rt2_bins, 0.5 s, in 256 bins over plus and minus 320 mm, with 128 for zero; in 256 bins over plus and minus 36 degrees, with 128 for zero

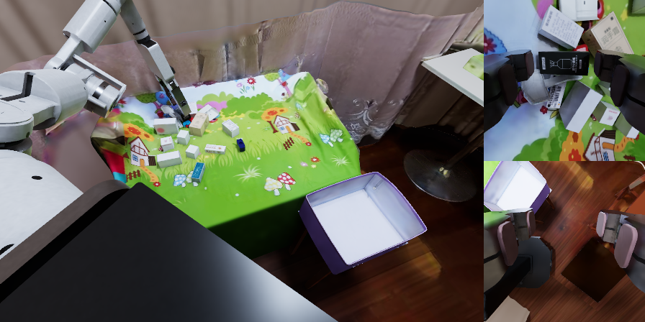R 381 -405 396, 27 2 -96, 0 -100 -3, 101. L 553 699 69, 10 -22 -97, -34 -92 17, 102. Base. Head 34 53. Camera 51 36 710, 50 35 -79, 57 -82 0

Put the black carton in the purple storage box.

0 128 128 128 128 128 128 0 127 126 118 127 129 128 0 128 128 128 128 128
